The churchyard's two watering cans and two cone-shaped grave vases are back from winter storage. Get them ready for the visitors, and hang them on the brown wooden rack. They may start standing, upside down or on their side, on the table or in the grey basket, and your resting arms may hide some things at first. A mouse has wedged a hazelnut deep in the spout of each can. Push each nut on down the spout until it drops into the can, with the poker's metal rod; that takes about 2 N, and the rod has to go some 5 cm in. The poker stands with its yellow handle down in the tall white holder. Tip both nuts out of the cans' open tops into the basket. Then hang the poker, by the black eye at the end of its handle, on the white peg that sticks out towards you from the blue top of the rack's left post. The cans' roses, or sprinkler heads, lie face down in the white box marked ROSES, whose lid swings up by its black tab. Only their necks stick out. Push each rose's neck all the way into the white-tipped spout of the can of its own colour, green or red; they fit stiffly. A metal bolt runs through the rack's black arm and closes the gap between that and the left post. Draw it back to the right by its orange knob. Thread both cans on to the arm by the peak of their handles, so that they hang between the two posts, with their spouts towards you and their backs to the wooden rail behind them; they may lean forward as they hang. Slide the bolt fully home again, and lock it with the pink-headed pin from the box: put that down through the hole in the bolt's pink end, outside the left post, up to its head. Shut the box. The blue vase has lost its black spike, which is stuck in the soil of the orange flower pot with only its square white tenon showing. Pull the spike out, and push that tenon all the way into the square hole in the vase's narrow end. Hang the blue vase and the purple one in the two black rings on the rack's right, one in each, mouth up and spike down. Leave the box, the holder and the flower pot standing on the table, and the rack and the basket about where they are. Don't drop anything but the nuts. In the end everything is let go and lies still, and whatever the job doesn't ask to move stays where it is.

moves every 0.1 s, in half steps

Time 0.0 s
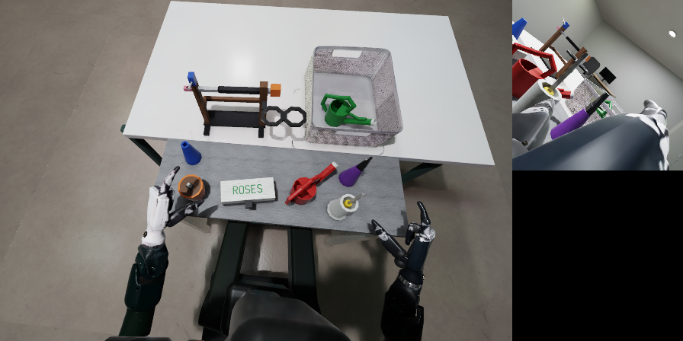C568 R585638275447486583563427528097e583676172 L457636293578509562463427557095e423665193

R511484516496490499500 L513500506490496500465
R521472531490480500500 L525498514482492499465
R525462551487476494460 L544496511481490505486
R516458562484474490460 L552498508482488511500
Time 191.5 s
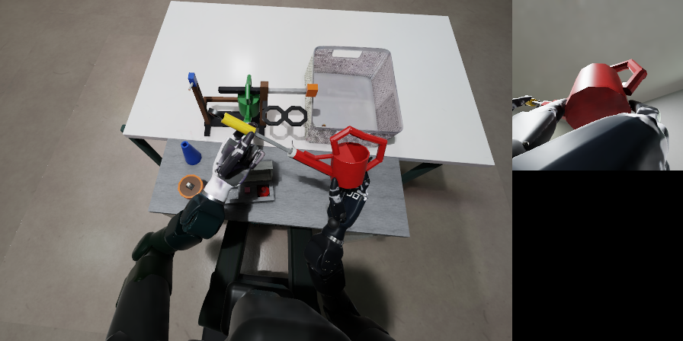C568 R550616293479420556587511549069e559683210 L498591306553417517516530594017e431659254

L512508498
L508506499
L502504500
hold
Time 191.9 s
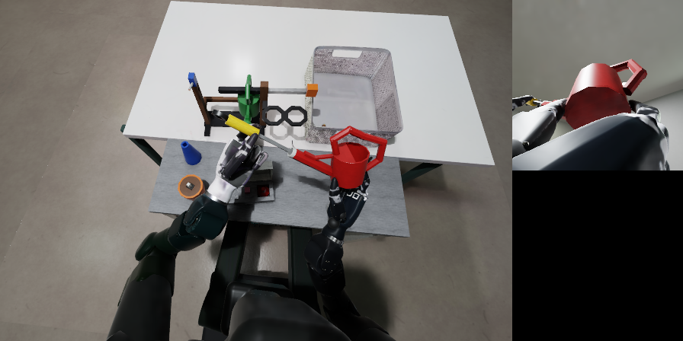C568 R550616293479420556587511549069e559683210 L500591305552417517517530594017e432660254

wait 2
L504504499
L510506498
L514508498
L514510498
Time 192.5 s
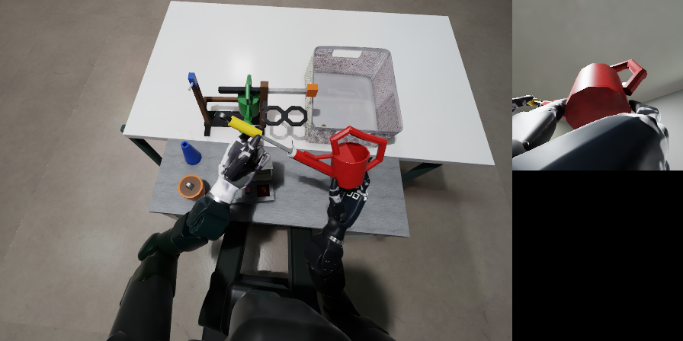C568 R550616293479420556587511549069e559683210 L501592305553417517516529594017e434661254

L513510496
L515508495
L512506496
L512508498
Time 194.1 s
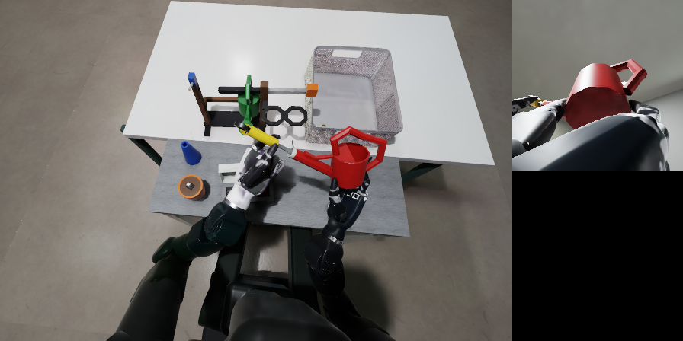C568 R550616293479420556587511549069e559683210 L510596303553417517516530594017e442664251

hold
hold
hold
hold
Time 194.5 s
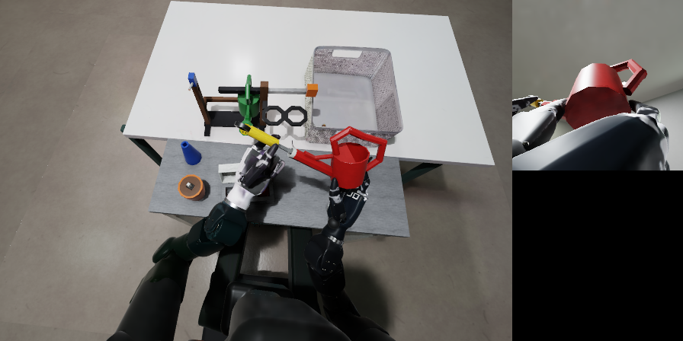C568 R550616293479420556587511549069e559683210 L510596303553417517516530594017e442665251

hold
hold
hold
hold
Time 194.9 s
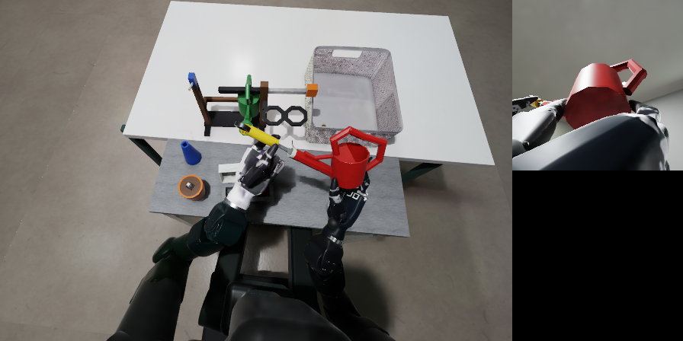C568 R550616293479420556587511549069e559683210 L510596303553417517516530594017e442665251

hold
hold
hold
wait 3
L485492505
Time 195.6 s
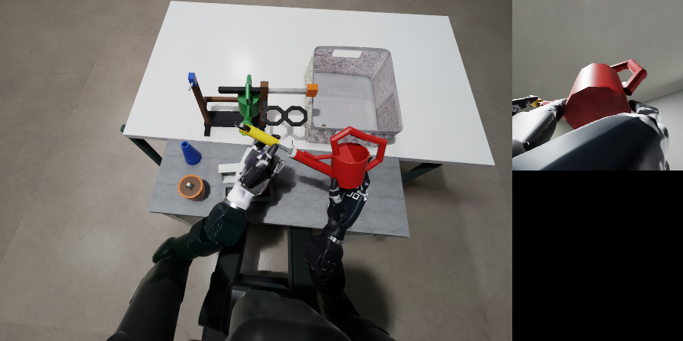C568 R550616293479420556587511549069e559683210 L510596303553417517516530594017e441664251

L469484509
L450474514
L438468518
L434464519
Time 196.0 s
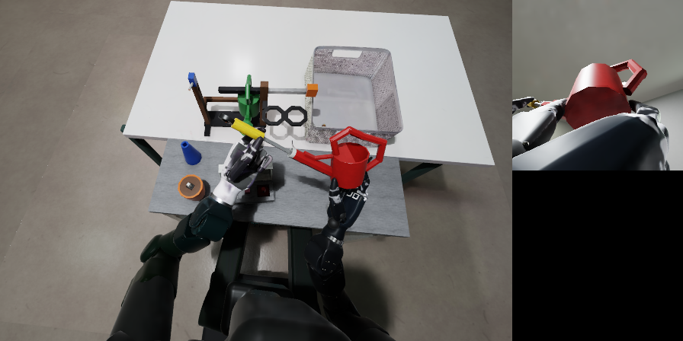C568 R550616293478420556587511549069e559683210 L502593305552417518517531594017e435662252

L432462519
L447468525500498510490
L461476533497500519490
L476492540493500532490
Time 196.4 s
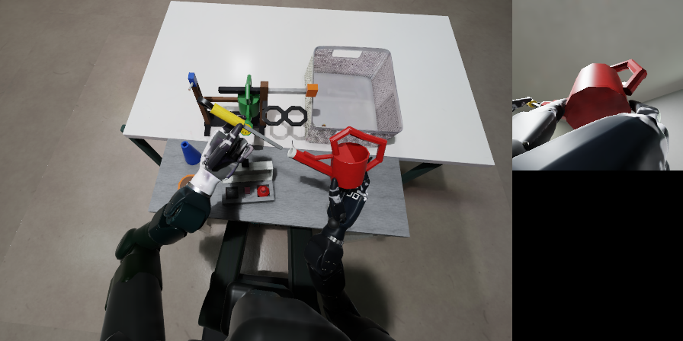C568 R550616293478420556587511549069e559683210 L493589309556420519517534592017e422654256

L485508545490498538490
L483520547490496540490
L480526548490496540490
L472536551489492542490e432410515
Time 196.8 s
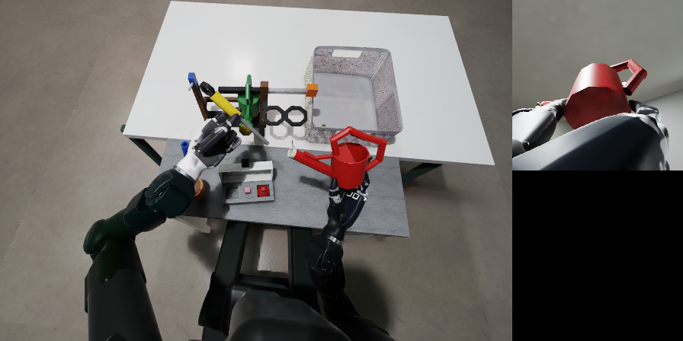C568 R550616293478420556587511549069e559683210 L491594318574438525507545589017e410641261

L468542550489490542490e435406513
L475524533494492527490
L473524531494492523490
L471540533490492528490
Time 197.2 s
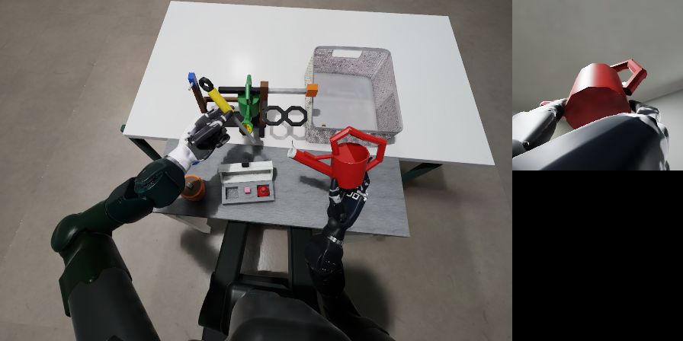C568 R550616293478420556587511549069e559683210 L486602326585459533492552585017e401628262

L469538533492490526490e470442501
L467536532494488523490e470440501
L463540532494488525490
L461538533494488523490
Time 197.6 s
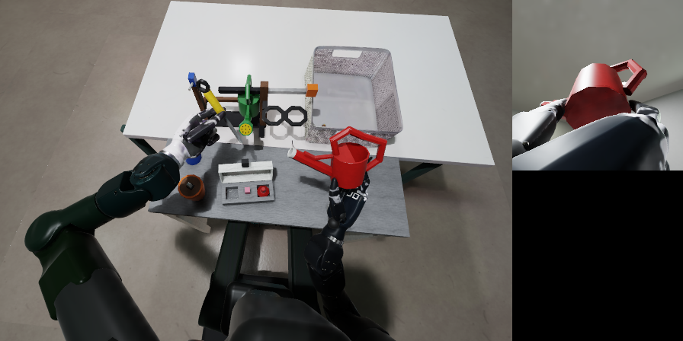C568 R550616293478420556587511549069e559683210 L480611332588475541478554581017e397619262

L459544531494486523490
L457548531494484523490e486458502
L455550532492484524490e487454504
L449544533494484525490
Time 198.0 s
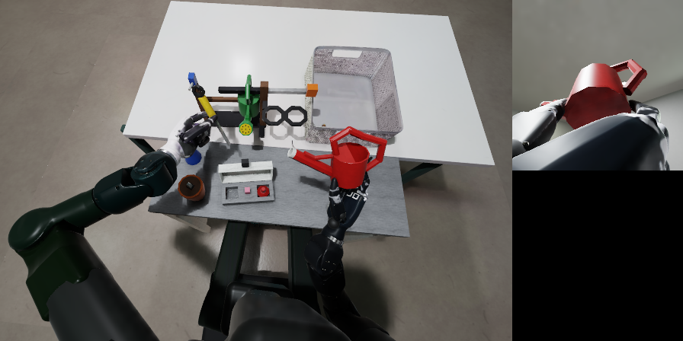C568 R550616293478420556587511549069e559683210 L472622337586491550462554575017e395614262

L449540533496484523490
L454542528495484519490
L470526517498490512490
L476522514500492510490e497474507
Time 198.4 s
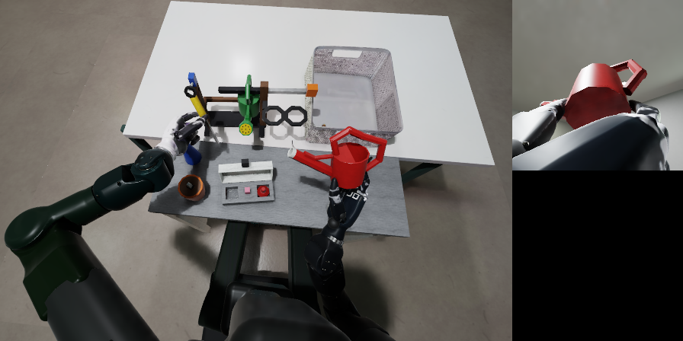C568 R550616293478420556587511549069e559683210 L465630342582502557450551570017e394613263

L476526514497492509490e497472509
L474518516497492509490
L480508515499492506490
L487502508501496504490
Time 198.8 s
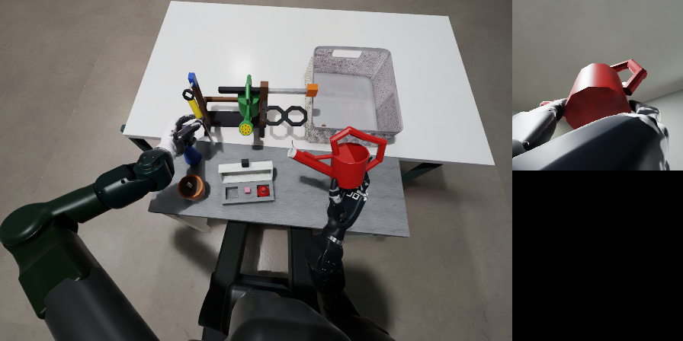C568 R550616293478420556587511549069e559683210 L461634344580507560445550567017e394610264

L493502509
L494502513500498502490
L494504515e506484511
L498504514500498502490e506484513
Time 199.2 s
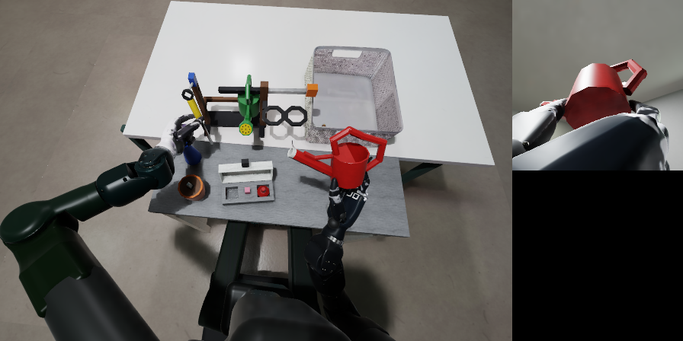C568 R550616293478420556587511549069e559683210 L460637345579509561444549566017e395610264

L499498516
L497496517
L500496510
L503496504
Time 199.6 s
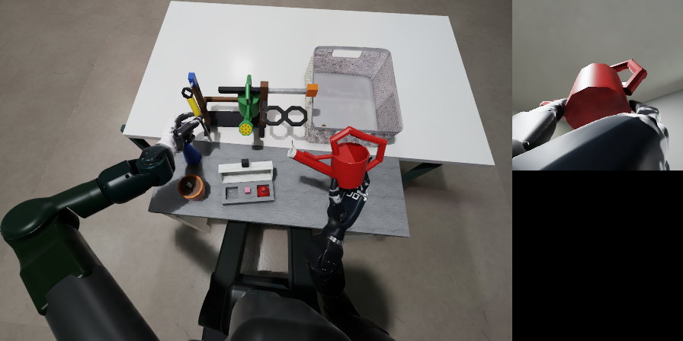C568 R550616293478420556587511549069e559683210 L459637348578509561443549566017e396609265

L502494502
L500494502
L500494502
L502494502
L500494502
L500494502
L500494502
L500494502
L500494502
L500496502
hold
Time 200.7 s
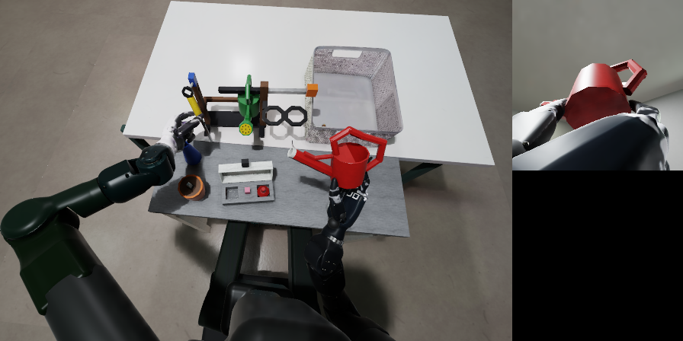C568 R550616293478420556587511549069e559683210 L460636348578509561443548566017e396609266

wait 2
L501502504496496501490
L503504508492492499490
L507506517494494501490
L508506521
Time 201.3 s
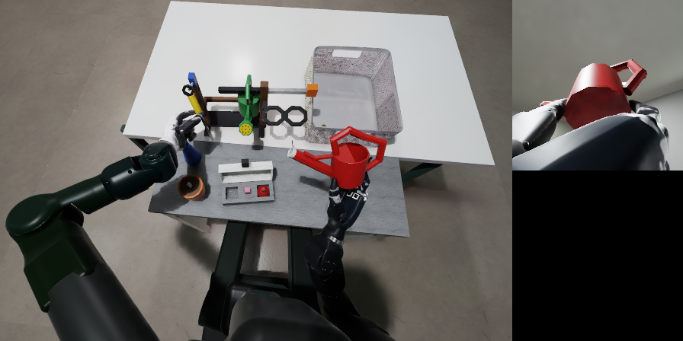C568 R550616293478420556587511549069e559683210 L460637349576510564441551563017e397609267

L506508521e513490516
L505508517e510488514
L505504515
L504504513
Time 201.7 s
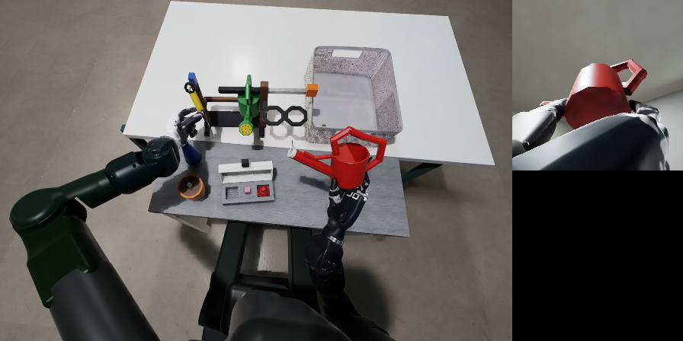C568 R550616293478420556587511549069e559683210 L460639353576511564440550562017e399608270

L504506513
L502508514
L502506510
L503504504
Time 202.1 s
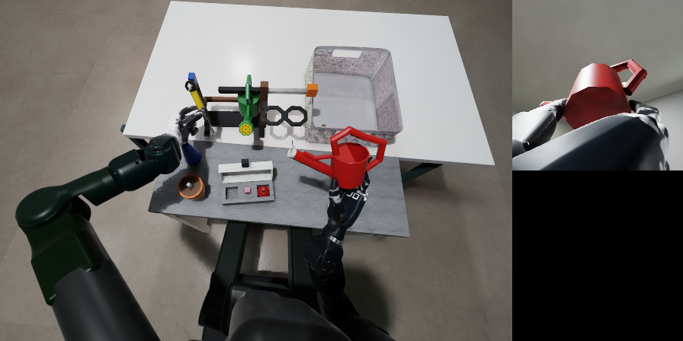C568 R550616293478420556587511549069e559683210 L460640356576511564440551562017e401609271

Le501490504
Le500490502
hold
hold
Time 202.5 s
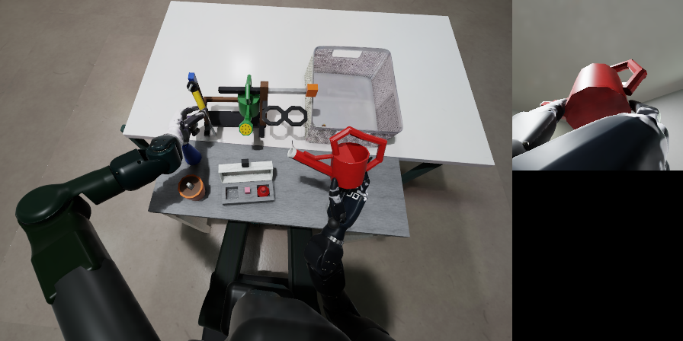C568 R550616293478420556587511549069e559683210 L461640356576511564440550563017e401608272

hold
hold
L498500498500500498521
L498500498500500498521
L498500500500500500514
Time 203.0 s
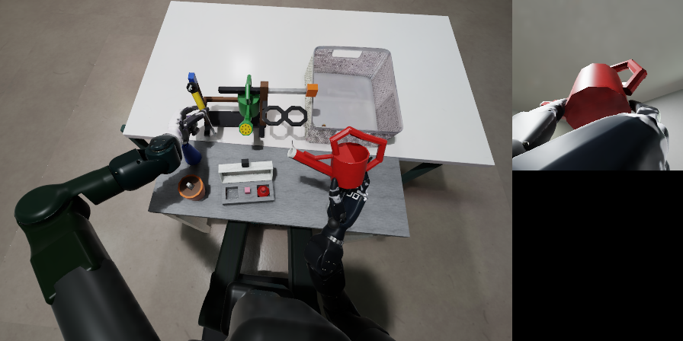C568 R550616293478420556587511549069e559683210 L461640356576511564441551563024e401608272

L498502500498500500505
hold
hold
hold
